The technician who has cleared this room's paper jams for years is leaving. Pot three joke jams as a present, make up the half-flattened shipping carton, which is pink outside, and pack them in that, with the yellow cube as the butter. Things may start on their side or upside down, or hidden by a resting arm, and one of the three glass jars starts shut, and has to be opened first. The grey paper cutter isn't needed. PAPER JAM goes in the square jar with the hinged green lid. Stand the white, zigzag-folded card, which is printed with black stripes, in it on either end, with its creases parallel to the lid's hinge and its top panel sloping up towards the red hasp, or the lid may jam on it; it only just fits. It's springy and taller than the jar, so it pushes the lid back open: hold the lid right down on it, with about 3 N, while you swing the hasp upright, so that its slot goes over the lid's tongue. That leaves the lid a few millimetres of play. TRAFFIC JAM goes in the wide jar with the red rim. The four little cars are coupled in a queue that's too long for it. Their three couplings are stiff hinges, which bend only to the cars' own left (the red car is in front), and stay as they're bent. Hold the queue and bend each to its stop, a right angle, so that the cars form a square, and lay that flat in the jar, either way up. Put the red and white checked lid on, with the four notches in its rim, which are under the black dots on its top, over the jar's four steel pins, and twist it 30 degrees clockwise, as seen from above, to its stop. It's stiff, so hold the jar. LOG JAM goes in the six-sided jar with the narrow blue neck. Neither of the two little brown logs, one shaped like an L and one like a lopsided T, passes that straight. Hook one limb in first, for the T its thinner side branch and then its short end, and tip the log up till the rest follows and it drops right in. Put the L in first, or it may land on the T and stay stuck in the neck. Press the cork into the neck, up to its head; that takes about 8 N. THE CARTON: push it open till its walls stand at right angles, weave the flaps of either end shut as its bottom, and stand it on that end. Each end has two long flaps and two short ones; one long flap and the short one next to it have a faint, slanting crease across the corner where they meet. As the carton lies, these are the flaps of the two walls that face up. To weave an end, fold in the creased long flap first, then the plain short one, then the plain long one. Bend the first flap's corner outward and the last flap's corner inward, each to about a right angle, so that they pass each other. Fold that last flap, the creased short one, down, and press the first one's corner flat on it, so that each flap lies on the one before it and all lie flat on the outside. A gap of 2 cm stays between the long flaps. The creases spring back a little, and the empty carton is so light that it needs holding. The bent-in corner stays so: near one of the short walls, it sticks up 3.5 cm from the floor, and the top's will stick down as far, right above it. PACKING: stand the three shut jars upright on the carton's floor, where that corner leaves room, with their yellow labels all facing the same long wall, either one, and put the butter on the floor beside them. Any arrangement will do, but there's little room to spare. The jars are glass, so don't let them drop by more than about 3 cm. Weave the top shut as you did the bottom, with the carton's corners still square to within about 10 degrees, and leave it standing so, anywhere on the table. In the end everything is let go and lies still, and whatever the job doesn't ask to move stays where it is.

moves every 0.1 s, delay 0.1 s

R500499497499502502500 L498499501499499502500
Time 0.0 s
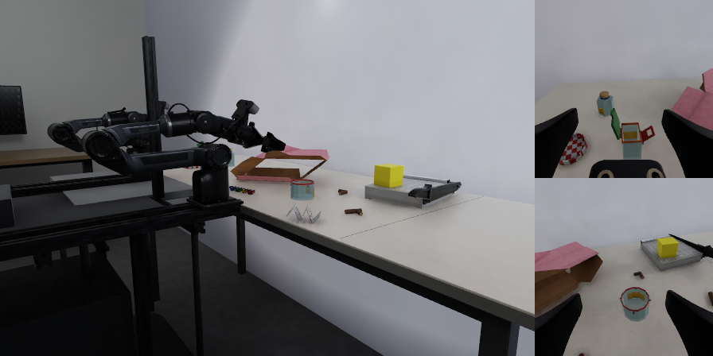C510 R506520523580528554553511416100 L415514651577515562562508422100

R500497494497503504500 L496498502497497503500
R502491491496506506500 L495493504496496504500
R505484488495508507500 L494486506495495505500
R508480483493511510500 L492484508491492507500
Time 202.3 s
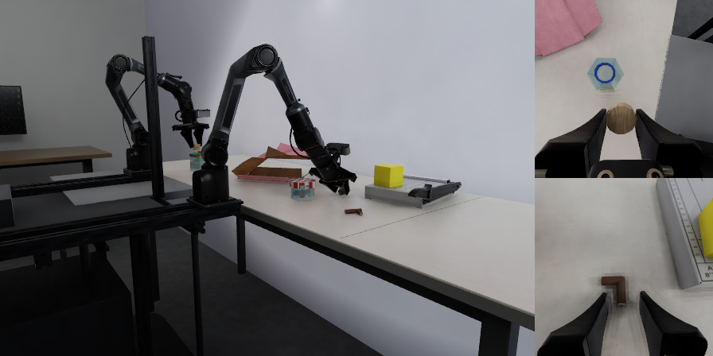C510 R561561540548575545568500427036 L430532626525593475430499428033

R502506505499500502500
R502505504
R501503503
R500501502
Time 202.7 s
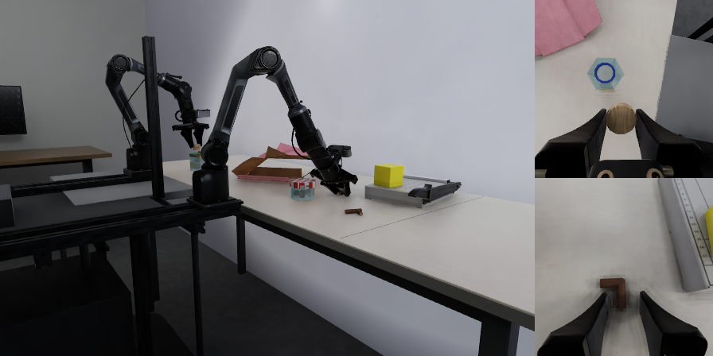C510 R561562541547576545568501426036 L430532626525593475430499428033

hold
R500500502
R500500502
R499500502
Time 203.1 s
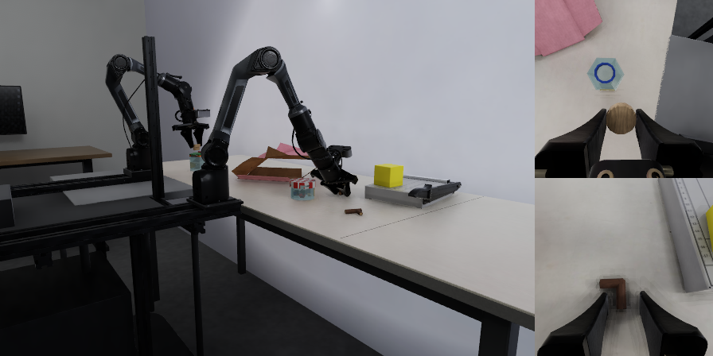C510 R561562541547576545568501427036 L430532626525593475430499428033

R499501502
R499501502
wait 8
R500500500500500500492
R500500500500500500492
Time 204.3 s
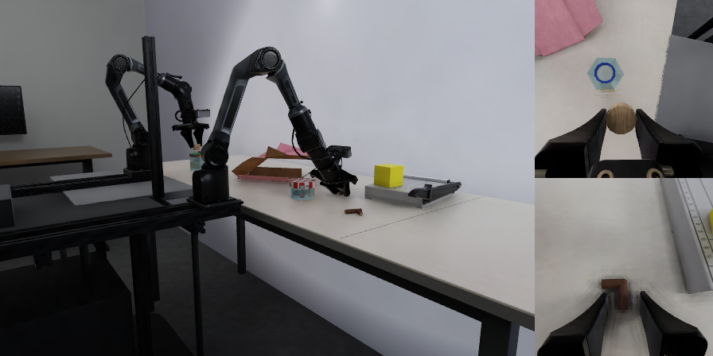C510 R561562541547576545568501427032 L430532626525593475430499428033

R500500500500500500485
R500500500500500500485
R500500500500500500486
R500500500500500500489
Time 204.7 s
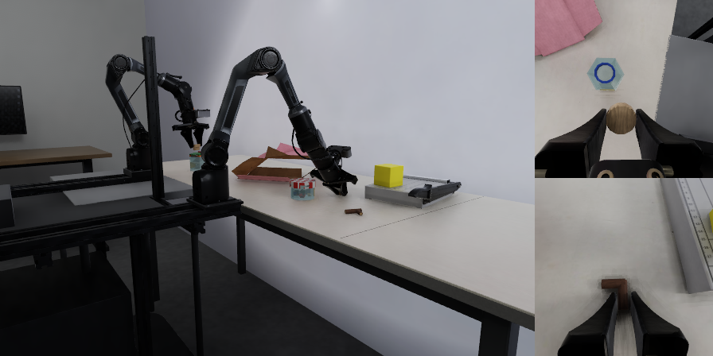C510 R561562541547577545568501427012 L430532626525593475430499428033

R500500500500500500492
R500500500500500500492
R500500500500500500495
R500500500500500500495
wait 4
R499491499499499499490
R497482499499498498490
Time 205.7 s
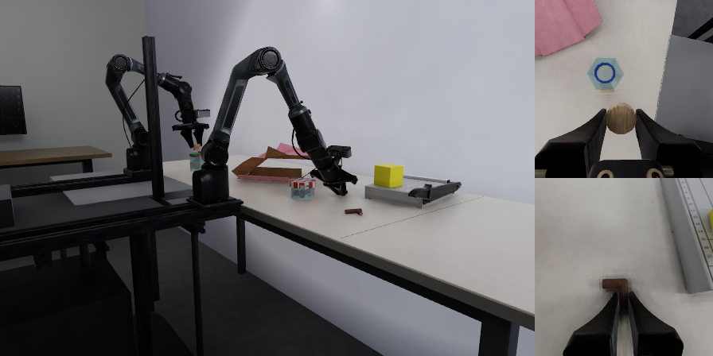C510 R561562541546577544569501427011 L430532626525593475430499428033

R488472500498493493490
R480465501496487489490
R471467506494482486490
R468470512494479486490
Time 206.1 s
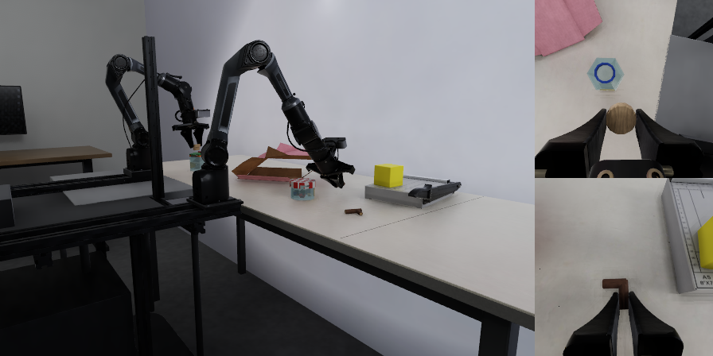C510 R557553541549574546575491435011 L430532626525593475430499428033

R466475517495477486490
R466477519496478487490
R465480520495477487490
R465482521495477487490
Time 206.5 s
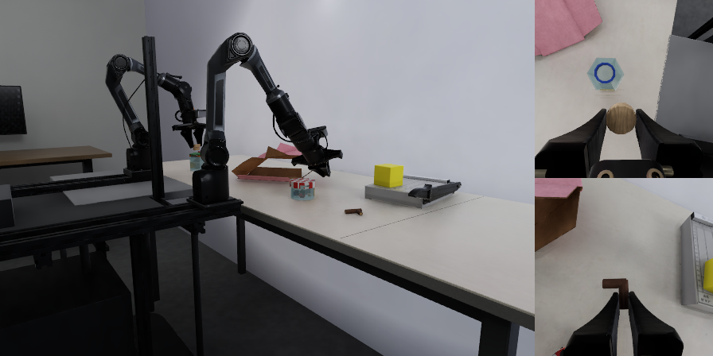C510 R546546546547571553586476455011 L430532626525593475430499428033

R465484521496477487490
R465486522496477487490
R466487522497477487490
R466487522497477487490
